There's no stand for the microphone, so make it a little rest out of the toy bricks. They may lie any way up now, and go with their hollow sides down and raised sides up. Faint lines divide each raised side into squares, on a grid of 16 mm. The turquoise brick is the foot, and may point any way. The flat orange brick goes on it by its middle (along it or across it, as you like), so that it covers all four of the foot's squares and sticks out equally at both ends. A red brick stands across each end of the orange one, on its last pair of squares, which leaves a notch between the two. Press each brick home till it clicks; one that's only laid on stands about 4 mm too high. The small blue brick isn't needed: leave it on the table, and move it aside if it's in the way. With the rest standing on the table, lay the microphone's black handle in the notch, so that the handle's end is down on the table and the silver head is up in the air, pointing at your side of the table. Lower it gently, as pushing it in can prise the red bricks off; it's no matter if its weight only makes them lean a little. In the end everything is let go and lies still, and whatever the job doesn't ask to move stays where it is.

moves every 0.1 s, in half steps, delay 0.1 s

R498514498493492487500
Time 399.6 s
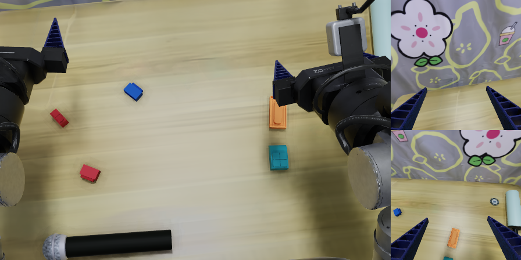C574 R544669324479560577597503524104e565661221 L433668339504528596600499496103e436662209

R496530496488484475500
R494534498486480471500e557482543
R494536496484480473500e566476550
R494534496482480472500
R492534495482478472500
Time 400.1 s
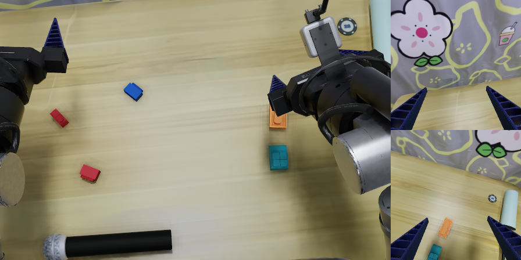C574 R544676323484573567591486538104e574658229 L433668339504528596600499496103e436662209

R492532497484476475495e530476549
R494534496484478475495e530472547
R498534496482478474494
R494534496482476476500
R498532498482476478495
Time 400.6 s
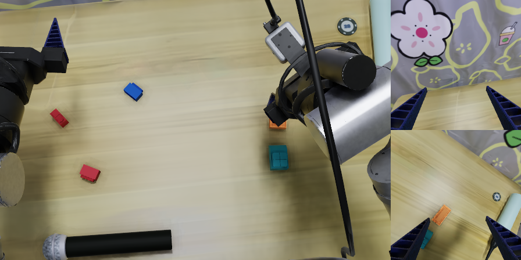C574 R542685321490585551576474559098e579652241 L433668339504528596600499496103e436662209

R496532496482474478500e514470545
R498532496482474480495e516466547
R498532496482474480500
R496532498480474480494
R496532496479474482500
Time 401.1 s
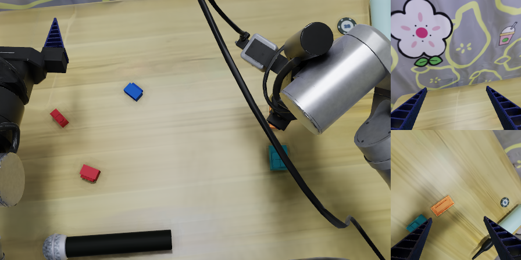C574 R541693320496594534554474580090e580646252 L433668339504528596600499496103e436662209

R498532496479474484500e501464542
R498534494479474484500e498460544
R504532500479472484500
R498532496479474488500
R498518498489486493500
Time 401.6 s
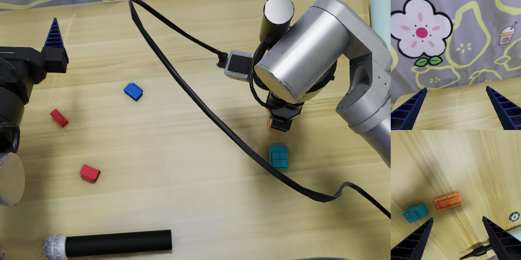C574 R540702319503599515528485595087e577638261 L433668339504528596600499496103e436662209

R498516498490488495500e496476522
R498518498488486495500e494472526
R506516502491486491500
R502514500490488495500
R498508498494494498500
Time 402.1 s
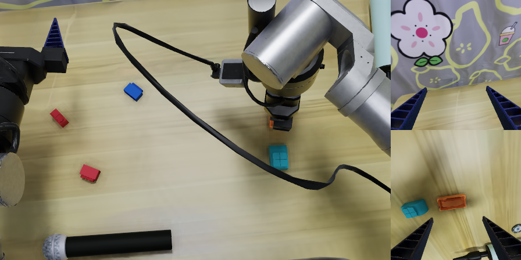C574 R540706318506600505515494599087e574634267 L433668339504528596600499496103e436662209

R500506500496496498500
R498510498494492498500e497480516
R498512498492492497500e494476520
R506508502494492496500
R504504500496496498500
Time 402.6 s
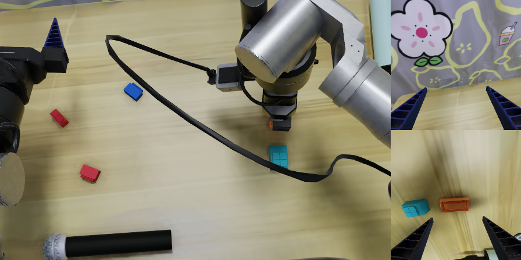C574 R539709318508600500508499600087e572631269 L433668339504528596600499496103e436662209

hold
hold
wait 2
R502514496499500484500
R502528494499500468500
R501532492497498466493
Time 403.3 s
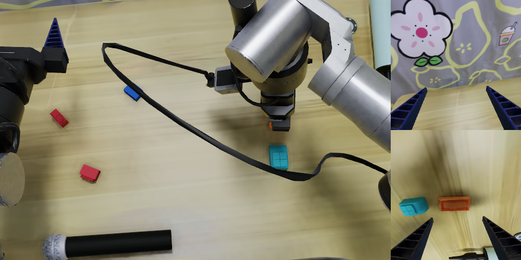C574 R540711317516599499507500600087e567631270 L433668339504528596600499496103e436662209

R506528495498500472493
R508522497499500482500
R504518498499500492500
R504516502e484490505
R502514502e490490505
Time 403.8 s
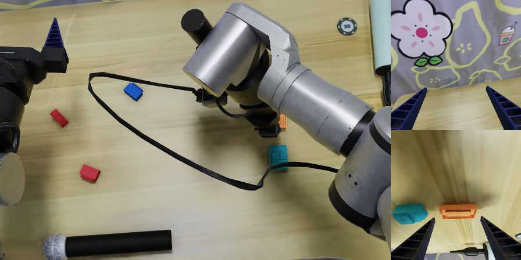C574 R540717316533594497506501600081e553631271 L433668339504528596600499496103e436662209

R506510504
R504512500
R500512500
R500512500500500498500
R502510500
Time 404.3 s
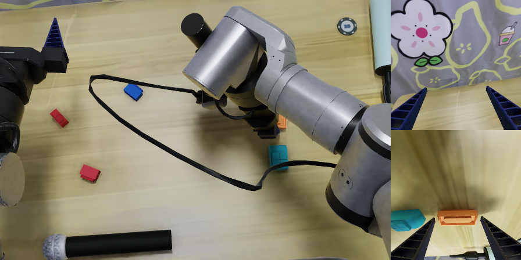C574 R540720316533594497506501600081e551630272 L433668339504528596600499496103e436662209

R502504502500500498460
R502500502502500498460
R500500502502500500460
R500500500500500500460
R502500498500500500460
